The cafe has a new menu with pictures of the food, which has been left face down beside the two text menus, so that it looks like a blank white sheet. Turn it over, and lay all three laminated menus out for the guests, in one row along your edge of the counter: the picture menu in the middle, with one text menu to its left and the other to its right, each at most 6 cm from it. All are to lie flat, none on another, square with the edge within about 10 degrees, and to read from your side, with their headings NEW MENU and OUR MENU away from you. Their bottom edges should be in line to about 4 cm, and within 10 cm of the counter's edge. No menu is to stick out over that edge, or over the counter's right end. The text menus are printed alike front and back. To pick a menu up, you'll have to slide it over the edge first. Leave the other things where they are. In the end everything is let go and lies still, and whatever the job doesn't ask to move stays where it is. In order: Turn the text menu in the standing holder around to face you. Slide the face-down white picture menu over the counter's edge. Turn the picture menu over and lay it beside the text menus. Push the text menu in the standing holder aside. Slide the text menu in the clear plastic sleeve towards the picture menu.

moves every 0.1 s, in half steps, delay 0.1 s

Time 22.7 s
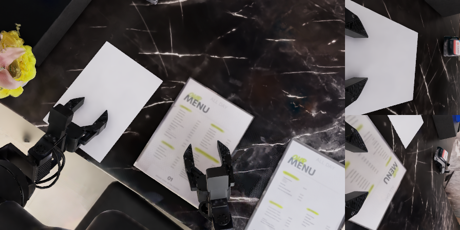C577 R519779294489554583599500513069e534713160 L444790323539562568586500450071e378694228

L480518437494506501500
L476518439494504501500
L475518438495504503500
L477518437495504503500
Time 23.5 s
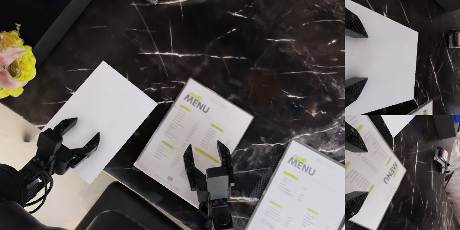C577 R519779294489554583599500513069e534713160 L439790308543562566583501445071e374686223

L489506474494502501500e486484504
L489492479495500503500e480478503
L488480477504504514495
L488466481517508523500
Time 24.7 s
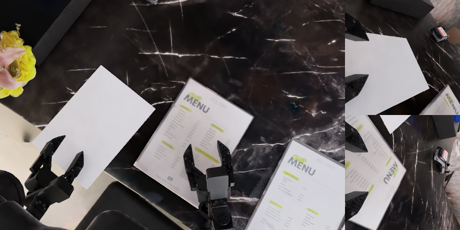C577 R519779294489554583599500513069e534713160 L429780293526554580560555443060e370675216

L477502448520508528495
L477502448521508529495
L478500450521510529495
L478502450520510528500e507506496
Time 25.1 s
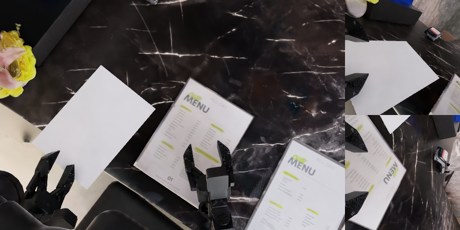C577 R519779294489554583599500513069e534713160 L425780285522547586545573449056e372675213

L481506455520508528500e509514499
L489508460522510528500
L493514469522510528500
L494522471520510528500
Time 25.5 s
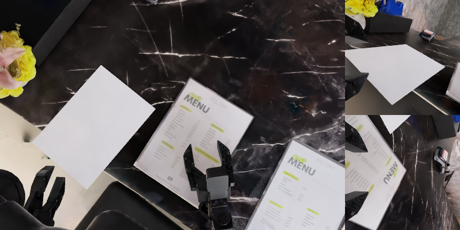C577 R519779294489554583599500513069e533713161 L420780276519537591523588459055e375678212

R494514506 L498528482521510527500e531550509
R490528514 L503534489522510528500e537560517
R483542518 L516536514523510526500
R482544521 L519534531523510526500
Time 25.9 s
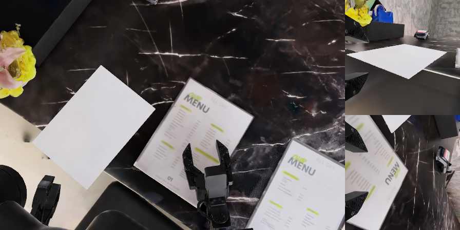C577 R517784296490554583599500512069e532714163 L418787272519525595498597475055e381687213

R487534513 L521522548515506517500
R493518507 L520510551507502507500
R497510502 L516500549e494518532
R497508502 L511498540504502502500e491514534
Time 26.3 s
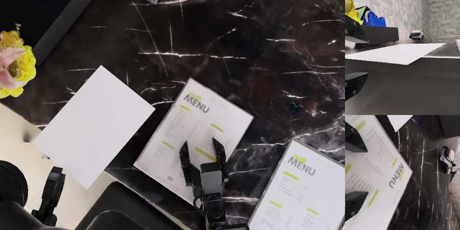C577 R516788298490554583599500512069e531715167 L420790281519521596488598481055e386694216

R497506502 L515498528
R497506502e511500507 L511500521
R497506502e514498508 L510500520
R498506501 L507498519503500501500
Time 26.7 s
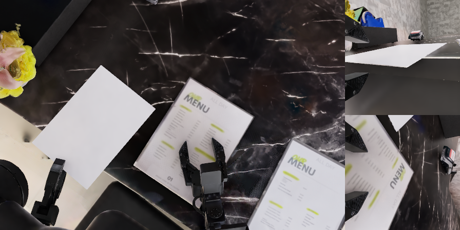C577 R516789298490554584599500512069e531715168 L422790285521520596487598483055e385696220

R499506498 L506498517
R498508497 L505498516e496508519
R498510497 L505500516e494506520
R498510497 L511498517
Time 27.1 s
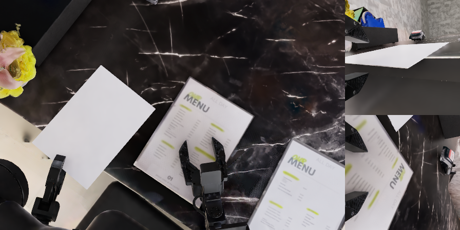C577 R516789299489553584599500512069e532715168 L422790287520519596486598483055e385697222

R498512497 L507498512
R500510496 L506498506
R499510494 L505500504
R499510494 L504500502
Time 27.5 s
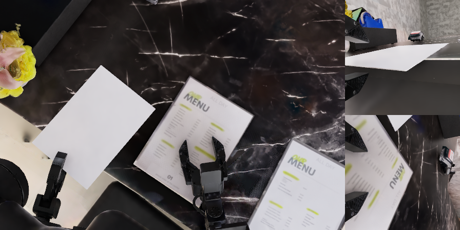C577 R516789299490553584599500512070e532715168 L423790289521519596486598484055e384697223

R499510494
R499510494
R499510494
R499510494
R499510494
R499510494
R499510494
R499510494
R499510494
R499510494
R499510494 L500500500501500502460
R499510494 L500500500501500502460
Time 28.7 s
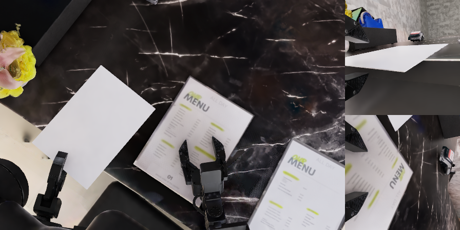C577 R516789299489553584599500512070e532715168 L423790289521519596487598484046e384697223

R499510494 L500500500501500502460
R499510494 L499500498500500500473
R499510494 L500500500500500500486
R499510494
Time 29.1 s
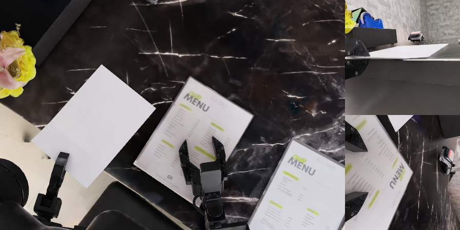C577 R516789299489553584599500512070e532715169 L423790289520518596487598484003e384697223

R499510494
R499510494
R499510494
R499496491 L502474499504500495499
R501482490497496499500 L506446501510498489499
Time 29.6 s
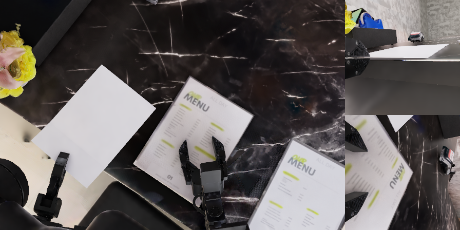C577 R516789299489553584599500513070e533715168 L424789289520518596487598485002e384697223

R509478487500486500500 L507424503513496483499
R517476489506478501500 L508422505510496478499
R525476494507480500500 L505432504508498479499
R530482491507478500500 L503432508505498474499
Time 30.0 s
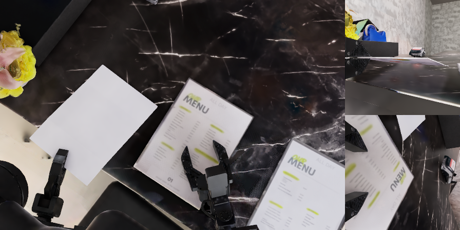C577 R517788295480554581597501524070e538713166 L426777290520509598500600491002e380692221

R531486490508470502500 L505426511500498467499
R529492494504482500500 L503448508501500478499
R525498499504486500500 L503456508498500478499
R515500493507478503500 L505450511496500467499e476466496
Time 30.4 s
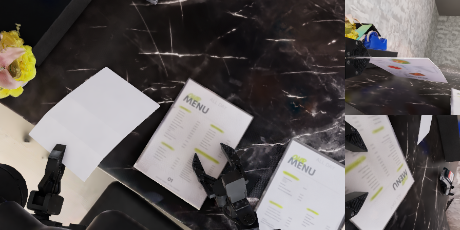C577 R521787292467552579592501539070e546710166 L427766292520506598518598490002e374686221

R520510497504486500500 L507444515493502462499e471460499
R511512507 L500454512489502464499
R495506510 L500460512488504465499
R497512502 L501466513486506466499
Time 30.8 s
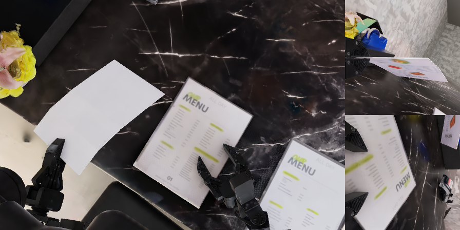C577 R524789291461550577589500546070e547710169 L429757294523507597543589483002e369680223

R490512504 L502470511484508467499
R484510505 L502472511484508467499e474466526
R470510509 L500478512483508468499e476470526
R459512514 L497480511483506468499
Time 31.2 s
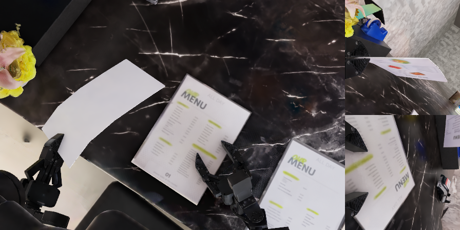C577 R522789294461549578589500545071e546711172 L430752297531514594564570469002e363673229

R450512517 L500480512483508468499
R452512518 L502484511481510469499
R454512517 L499486510481510469499
R454512517497496499500 L499486510481510469499
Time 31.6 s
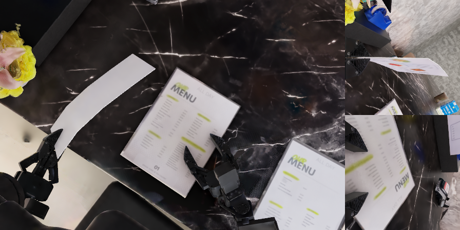C577 R514789299461549578589500545071e543713175 L431749298539518590575551458002e360669236

R454512517 L499488510481510469499
R457512518 L499488510481510469499
R456512516 L499490510481508469499e497498533
R454512517 L500488512483508468499e499502532
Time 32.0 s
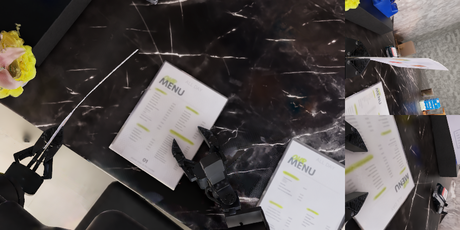C577 R505789304460549577589500547071e538715180 L432746300550521584581522446002e357668246

R454512517 L500488512483508468499
R456512516 L503488512481510469499
R457512518 L503492508489506483499
R457512518e491500531 L502498503
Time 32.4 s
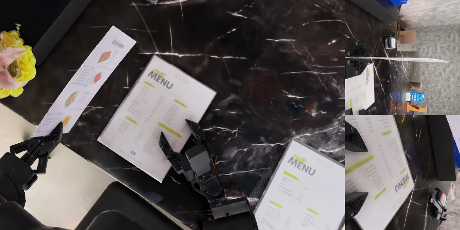C577 R497789309459549577588500547071e535715184 L432744302558520579580501441002e357668251

R457512518e495500534
R457512518496496498500
R456512516
R460512515
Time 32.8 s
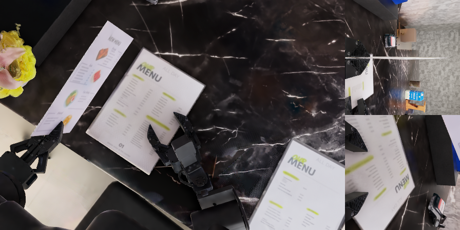C577 R489789314459549577588500547071e533716190 L432744302559520579580500440002e357668252

R474512507
R479512504
R480512506e503496524
R478512507e507494526
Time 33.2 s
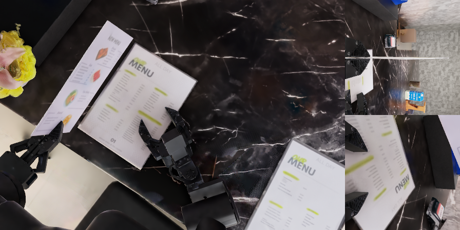C577 R483789317459549577588500547071e530716194 L432744302559519579580500440002e357668252

R483512503
R486512500499496498500
R487512499
R489512497
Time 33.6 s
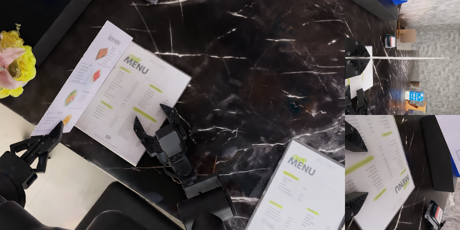C577 R480789319458549577588500548071e530715198 L432744302559519579580500440002e357668252

R489512497
R495512496e510496513
R495512496e513494513
R495512496
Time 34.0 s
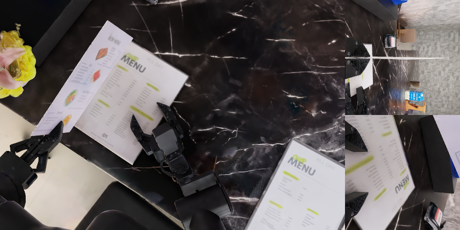C577 R478789320458549577588501548071e530714200 L432744302559519579580500440002e357668252

R497512495
R500512493
R502512492
R502512492
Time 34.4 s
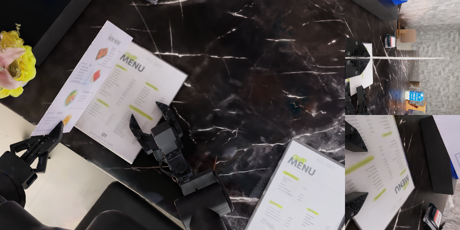C577 R477789320458549576587500548071e531714201 L432744302559519579580500440002e357668252

R502512492
R502512492
R502512492
R502512492
R502512492
R502512492
R502512492
R502512492
R502512492
R502500492
R502488492
R523480481497506499500
R541472472498512501500
R555468468501516502500 L514502496493500493499
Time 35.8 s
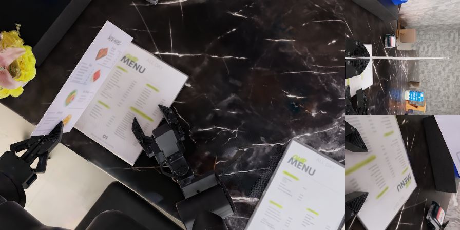C577 R482788316462552576589500545070e535714195 L432744302559519579580500440002e358669253

R557466467501516502500 L530504491487502487499
R554468466501516502500e543492447 L539502490485502483499
R556468469501516502500e539490450 L539502490484502482499
R557472467501514502500 L540502489484500482499
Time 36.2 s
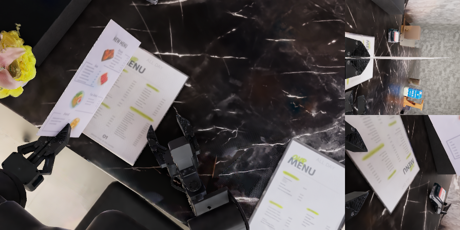C577 R494783309471553580594500534070e542713184 L438745300561522576579486440002e358671254

R560472467499516503500 L542502488484500482499
R540482477501512502500 L529500494488500489499
R539482480501512502500 L529500494487502487499
R551482475501514502500 L534502490485502483499
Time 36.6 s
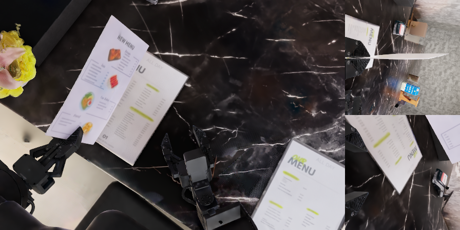C577 R503781303477554581596501527070e546712176 L444746298563523574577474442002e360673255

R565484469500518500500 L542502488484502482499e508518495
R542486481501512502500 L529500494490500487499
R539488480501512502500 L526500493490498487499
R555488475501514502500 L534504490485500483499
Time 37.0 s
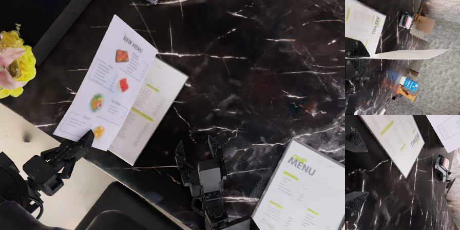C577 R513780297485555582599501517070e549710169 L450747296567524571573461444002e361676255

R567490468500518500500 L542502488481500481499
R545490481501512502500 L529498494488500489499
R540490482501512502500 L529500494490500487499
R553490476501516502500 L534504490485500483499
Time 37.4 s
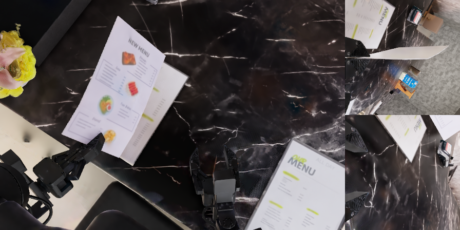C577 R524781291493556582600501508070e551707163 L456747294569524568569449449002e362679255

R565490469500518500500 L542502488483500480499
R542490481501512502500 L531498493490500487499
R543490482503512501500e496492474 L529500494488500489499
R556490477503514501500e495490470 L534504490483500485499
